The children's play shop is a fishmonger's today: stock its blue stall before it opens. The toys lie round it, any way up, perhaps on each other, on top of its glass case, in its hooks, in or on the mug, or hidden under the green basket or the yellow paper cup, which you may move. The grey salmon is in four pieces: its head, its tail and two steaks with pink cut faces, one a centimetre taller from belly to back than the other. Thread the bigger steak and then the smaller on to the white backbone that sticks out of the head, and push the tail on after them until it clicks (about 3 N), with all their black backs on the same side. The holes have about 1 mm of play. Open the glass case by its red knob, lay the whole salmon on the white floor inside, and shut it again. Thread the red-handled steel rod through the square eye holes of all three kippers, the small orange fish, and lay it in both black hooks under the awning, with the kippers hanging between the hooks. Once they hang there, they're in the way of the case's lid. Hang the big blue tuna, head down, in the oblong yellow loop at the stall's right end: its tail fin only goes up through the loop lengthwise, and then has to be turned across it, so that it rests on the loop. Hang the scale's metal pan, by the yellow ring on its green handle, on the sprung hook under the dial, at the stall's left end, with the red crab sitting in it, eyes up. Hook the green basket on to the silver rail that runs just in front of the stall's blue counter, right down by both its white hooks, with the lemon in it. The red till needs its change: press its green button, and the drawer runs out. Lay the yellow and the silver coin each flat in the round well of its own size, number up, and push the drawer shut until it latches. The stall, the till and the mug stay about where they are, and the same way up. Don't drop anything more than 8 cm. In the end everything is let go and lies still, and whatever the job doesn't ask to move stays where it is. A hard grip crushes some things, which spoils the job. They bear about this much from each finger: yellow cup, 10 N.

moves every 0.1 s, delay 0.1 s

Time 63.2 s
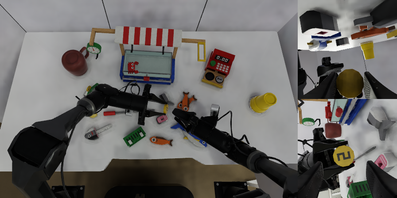C572 R525665289423525558523597489054 L517669294592538492517480596033

R500502499
R500502499
hold
hold
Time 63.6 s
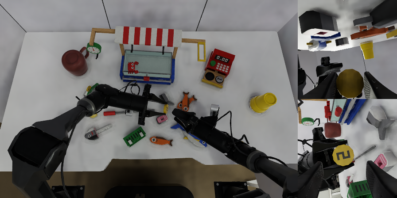C572 R525665289423525558523597489054 L517669295592537492516480597033

hold
R494501505500499500500
R490502510501498501500
R490501510
R491499511
R491498511
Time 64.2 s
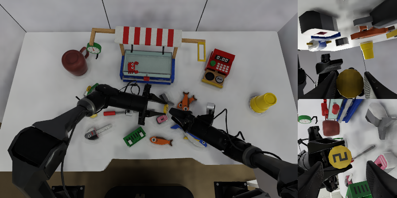C572 R521667291421526556523597488054 L517669295592537492516480597033

R492498511
R493498510
R495498508
R495498508
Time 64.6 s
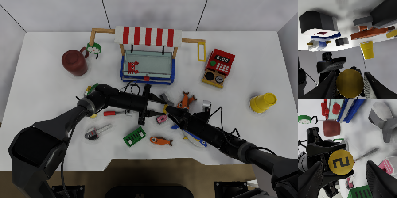C572 R519667293421525556523597488054 L517669295592537492516480597033

R495499508
R494499509
R496499507
R498499506
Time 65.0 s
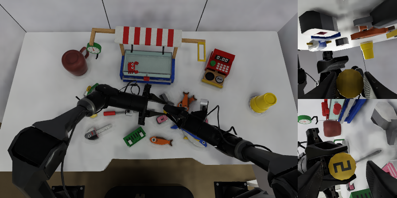C572 R517667294421524556522597489054 L517669295592537492516480597033

R500499504
R501499504
R501499504
R501499504501501499495
R501499503501501499495
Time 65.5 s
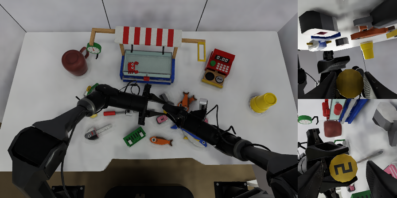C572 R517667295421524556522597489052 L517669295592537492516480597033

R501500502500500499490
R501500501500500500490
R500500500500500500490
R499500499500500500490
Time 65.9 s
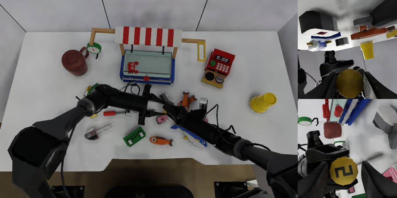C572 R517667295421525557523597490038 L517669295592537492516480597033

R499500499500499500490
R500500500500500500490
R500500500500500500490
R500500500500500500495
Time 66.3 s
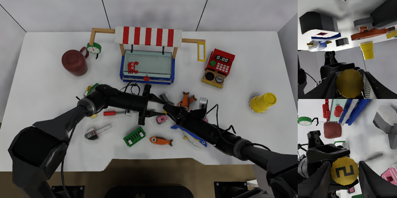C572 R517667295421525557523597490034 L517669295592538492516480597033

R500500500500500500495
R500500499500500500495
R500500499500500500505
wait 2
L500500500500500500514
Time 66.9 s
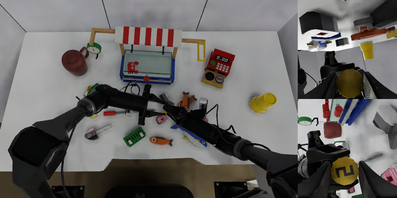C572 R517667295421525557523597490034 L517669295592538492516480597033

L500500500500500500512
L500500500500500500507
hold
hold
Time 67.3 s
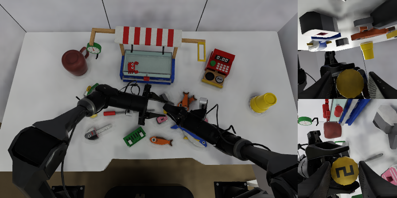C572 R517667295421525557523597490034 L517669295592538492516480597044

hold
L487495501
L475491503
L463487501503501503500
L457486500506501506500
L468490498506501506500
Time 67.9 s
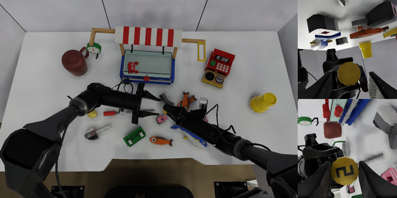C572 R517667295421525557523597490034 L508666296592540494516477596044

L468492494508502509500
L464492491511503512500
L469494492510502511500
L466495493512501513500
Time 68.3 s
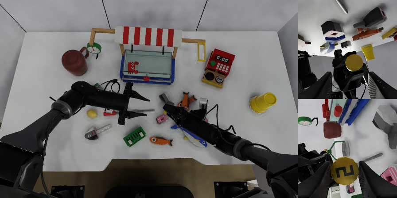C572 R517667295421525556523597490034 L498662293587549496522469592044

L462495493514501515500
R506503503502502492500 L458494492516501518500
R512507505503504485500 L457494492517501519500
R519511508504506479500 L458495493518501520500
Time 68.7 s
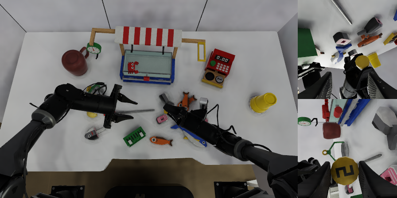C572 R518668296424528558529595491034 L486659290578563503530458586044

R523513511503507476500 L459496493518501520500
R526512514502508475500 L461495494518501519500
R527510517501508475500 L462495495518501519500
R530507521501508476500 L463494495518501519500
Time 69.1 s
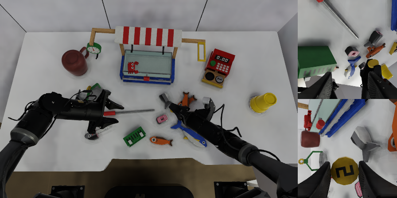C572 R526673299439546564553584490034 L475657286564576514542450576044

R532505523500507476500 L464493496519501519500
R533504524498507476500 L465493497519501518500
R535502525497508476500 L466493497519502518500
R537501527495508477500 L466492497520502518500
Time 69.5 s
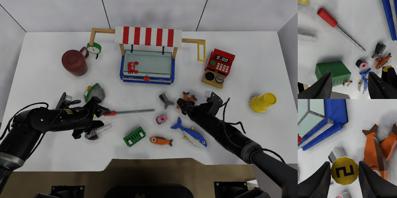C572 R536675305458561567573567485034 L464654283548583528555446564044

R539500527494508477500 L466491497520502518500
R539500528492507477500 L466491498520502518500
R540502528490507477500 L466491498520502518500
R540503529488506477500 L466492499520502517500
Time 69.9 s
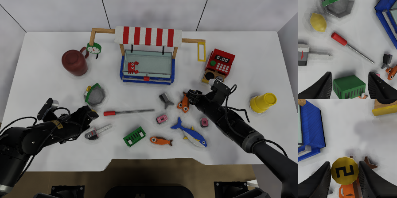C572 R547675314480573565586545475034 L453652280533584543567447551044

R539503530486506479500 L467492499520502517500
R528503521489505486500 L477494501515501512500
R526505521488504487500 L477494501515501512500
R524506523488503488500 L476494501515501511500
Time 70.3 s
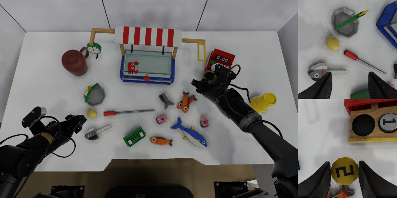C572 R557676322497583556591525467034 L445651279522580555576450542044

R523505524489503489500 L477493501514501511500
R520507521490502491500 L480494501512501510500
R516508518491502493500 L483495502511501509500
R514508515492501494500 L485496502509501507500
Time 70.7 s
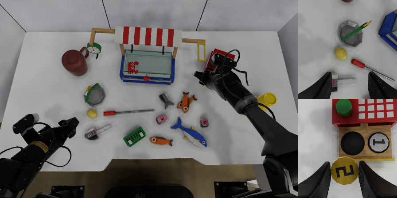C572 R562678329507588546592511464034 L439650277515576564582454535044

R512506513493501496500 L488496503508501506500
R510505511495501497500 L490495503507501505500
R509504510496502497500 L491495503507501505500
R508504509496502497500 L492495503506501505500
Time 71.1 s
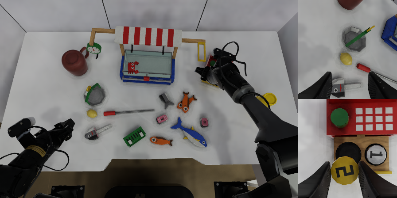C572 R565680333511591541593506463034 L436650277512573567584456532044

R508504509496502497500 L492495503506501504500
R508504509496501497500 L492496503506501504500
R507503507497501498500 L493496504505501503500
R506502504 L496496504504500502500
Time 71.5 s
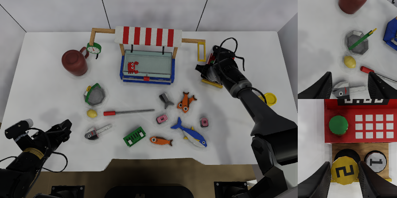C572 R566681335513592537593502463034 L434650276510571569586459530044

R505501503 L499495504504500501500
R504500502 L499495504504500500500
R504500502 L499495504503500500500
R504500502 L499496503503500500500
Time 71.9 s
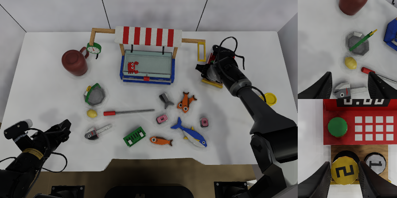C572 R566681335513592537593501463034 L434650277509571570586459530044

R503500502 L499496503
R502500501 L499497502
hold
hold
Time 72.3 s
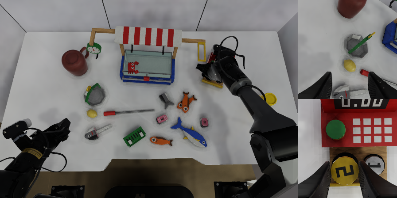C572 R567681336514592536593501463034 L433649277509569572586459529044

hold
hold
R500503501
R500506501
R500508501
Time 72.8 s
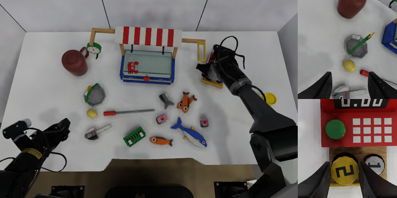C572 R567682335514592536593501462034 L433649277509569572586459529044

R500507502
R499506502
R499506501
R499506501
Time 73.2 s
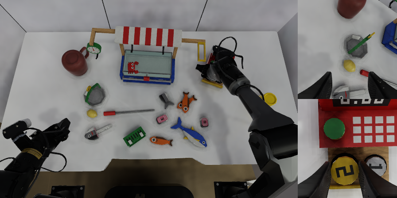C572 R567683336514592535592501462034 L433649277509569572586459529044

R500507501
R500506500
R500505500
R499504499
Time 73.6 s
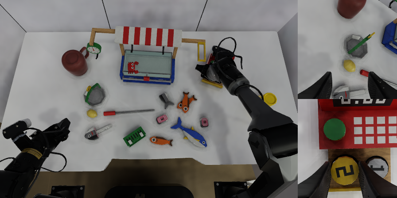C572 R567684336514592536593501462034 L433649277509569572586459529044

R499504500
R499503500
R499503500
R499503499
R499502499
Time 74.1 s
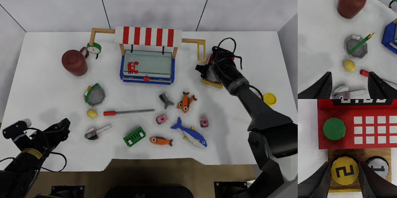C572 R567685336514592536593501462034 L433649277509569572586459529044

R500501499
hold
R499501498
hold
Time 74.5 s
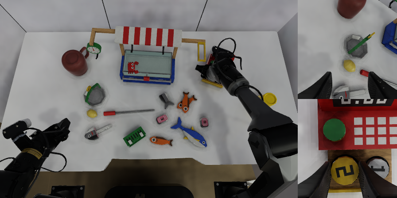C572 R567685336514592537593501462034 L433649277509569572586459529044

R499501499499500499514
R500501499499500499507
hold
hold
